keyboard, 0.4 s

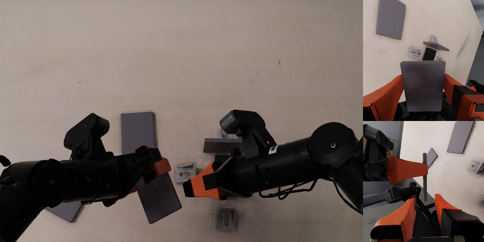R 28 688 163, -79 60 -8, 56 78 28, 34. L -59 730 192, 56 78 26, 74 -62 27, 69. Camera 899, 0 93 37, 100 0 0

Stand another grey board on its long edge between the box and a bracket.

R> s1 L> x41
